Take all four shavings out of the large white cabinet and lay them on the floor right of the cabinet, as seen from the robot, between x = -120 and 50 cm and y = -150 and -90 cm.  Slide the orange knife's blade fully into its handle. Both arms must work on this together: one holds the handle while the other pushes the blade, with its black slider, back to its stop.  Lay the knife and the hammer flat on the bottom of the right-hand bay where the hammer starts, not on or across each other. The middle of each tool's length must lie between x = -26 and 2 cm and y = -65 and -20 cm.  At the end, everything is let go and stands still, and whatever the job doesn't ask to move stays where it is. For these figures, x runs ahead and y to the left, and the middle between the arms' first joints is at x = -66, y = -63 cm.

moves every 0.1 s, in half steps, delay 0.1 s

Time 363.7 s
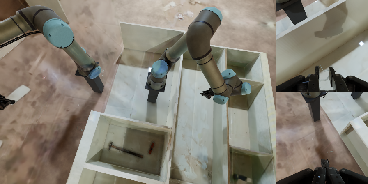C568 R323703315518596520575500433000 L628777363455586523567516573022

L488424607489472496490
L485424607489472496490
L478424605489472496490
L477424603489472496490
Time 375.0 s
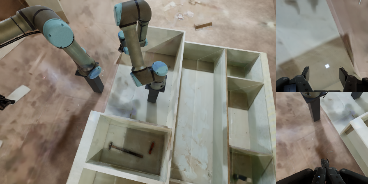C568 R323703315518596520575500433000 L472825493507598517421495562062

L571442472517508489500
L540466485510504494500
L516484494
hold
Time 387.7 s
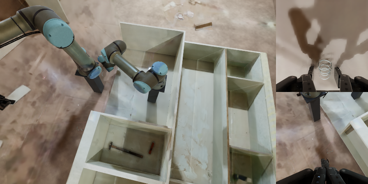C568 R323703315518596520575500433000 L405894521502582557400500504043

L497430490
L496402483
L495386478
L495372475
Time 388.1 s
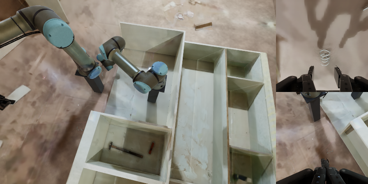C568 R323703315518596520575500433000 L405881518503582557400500504043

L495372475
L496372477
L497374474
L496394480
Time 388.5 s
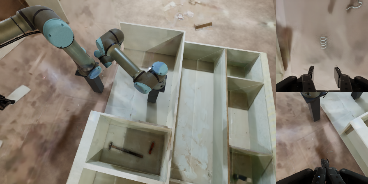C568 R323703315518596520575500433000 L405859513502582557400500504043

L497412484
L498452494
L499476498
L498498501
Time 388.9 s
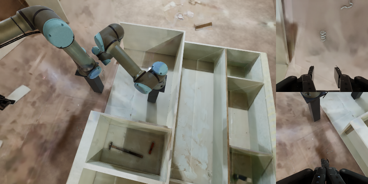C568 R323703315518596520575500433000 L405846510502582557400500504043

hold
hold
hold
hold
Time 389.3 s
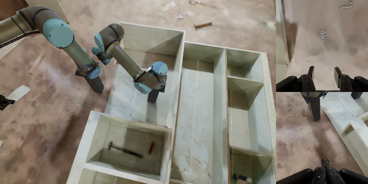C568 R323703315518596520575500433000 L404846510502582557400500504043

hold
hold
hold
hold
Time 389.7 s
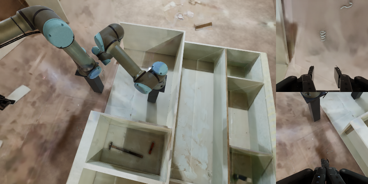C568 R323703315518596520575500433000 L404846510502582557400500504043

hold
hold
hold
hold
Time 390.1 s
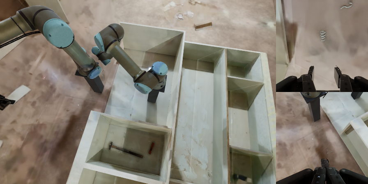C568 R323703315518596520575500433000 L404846510502582557400500504043

done
